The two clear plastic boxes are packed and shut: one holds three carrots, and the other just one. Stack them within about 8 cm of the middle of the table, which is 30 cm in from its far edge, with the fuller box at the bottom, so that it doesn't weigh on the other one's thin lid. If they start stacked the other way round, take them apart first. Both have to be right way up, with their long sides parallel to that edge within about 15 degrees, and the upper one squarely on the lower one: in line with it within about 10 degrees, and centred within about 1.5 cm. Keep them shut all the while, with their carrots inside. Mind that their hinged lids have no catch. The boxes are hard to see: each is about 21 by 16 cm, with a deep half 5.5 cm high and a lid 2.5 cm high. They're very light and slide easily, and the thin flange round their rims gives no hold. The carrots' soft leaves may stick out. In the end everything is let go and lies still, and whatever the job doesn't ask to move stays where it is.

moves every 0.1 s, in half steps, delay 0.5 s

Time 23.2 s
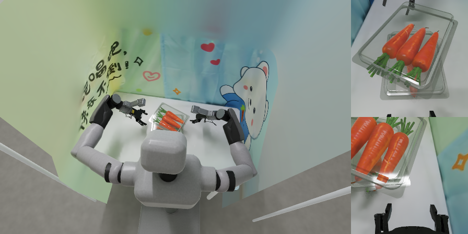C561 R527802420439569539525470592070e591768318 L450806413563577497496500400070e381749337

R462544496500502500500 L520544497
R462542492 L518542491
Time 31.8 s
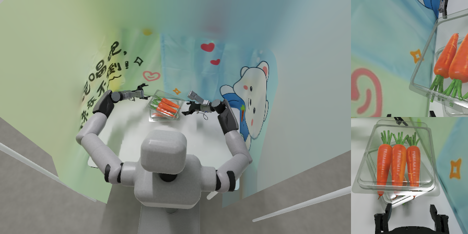C561 R514799431430564533542499591070e585764333 L452794463571547552513564424070e389740353

R490488506 L510482496
R496482504 L504476500
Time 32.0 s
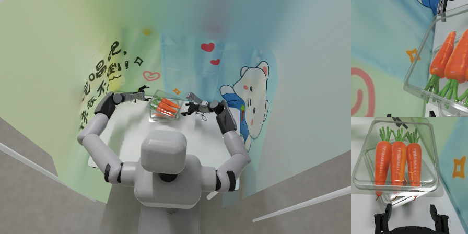C561 R512803431430564533543500590070e583765334 L454797462571547552513564424070e390741353

R498478502 L502472502
R498478492 L498470490500500500500
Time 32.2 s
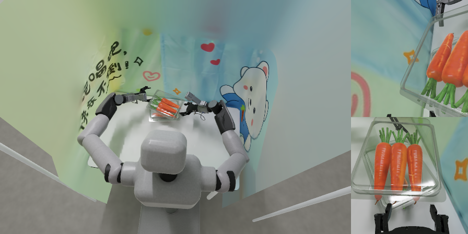C561 R510803432430564533542500591070e582765335 L456798460571548552512564424070e390742352

R497480482500496498500 L495474476496500502500
R495486470498492496500 L492480460494502504500
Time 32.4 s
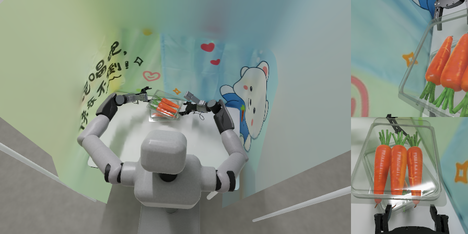C561 R509802433430564533543500590070e581765335 L458798459571548552512564424070e389742351

R494490464498490494500 L494482452492502504500
R492492458500486494500 L491486440490502504500
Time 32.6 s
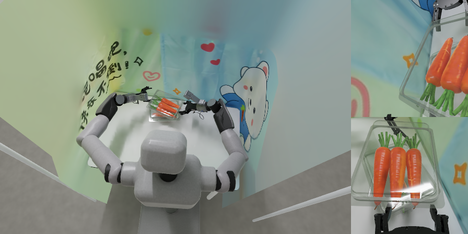C561 R509801433431564533543500590070e581764336 L458796459571548552512563424070e388742351

R492494454498484494500 L491488430490502504500
R497498472500492496500 L496492454494502504500
